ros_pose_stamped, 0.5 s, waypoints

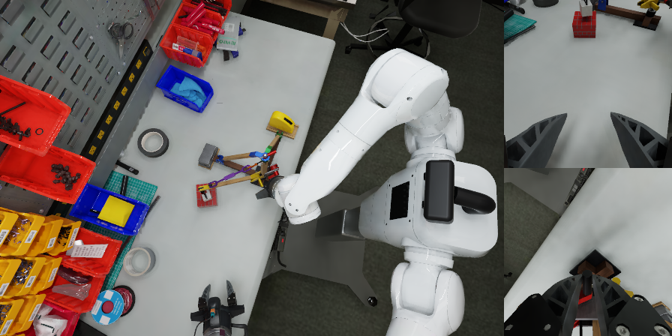R 374 -19 71, 20 -28 -94, 82 57 0, 10. L 477 327 69, 26 -62 -74, -93 -36 -2, 50. Camera 406 179 966, 6 -26 -96, -98 -22 0
right_pose: {position: {x: 0.3743, y: -0.0186, z: 0.0713}, orientation: {x: 0.458, y: 0.872, z: -0.081, w: 0.156}}
right_gripper: {position: 0.0099}
left_pose: {position: {x: 0.4768, y: 0.3273, z: 0.0689}, orientation: {x: 0.768, y: -0.529, z: 0.303, w: 0.196}}
left_gripper: {position: 0.0503}

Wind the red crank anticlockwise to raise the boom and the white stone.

right_pose: {position: {x: 0.3760, y: -0.0168, z: 0.0736}, orientation: {x: 0.466, y: 0.867, z: -0.083, w: 0.155}}
right_gripper: {position: 0.0000}
left_pose: {position: {x: 0.4769, y: 0.3272, z: 0.0689}, orientation: {x: 0.769, y: -0.528, z: 0.304, w: 0.195}}
left_gripper: {position: 0.0505}
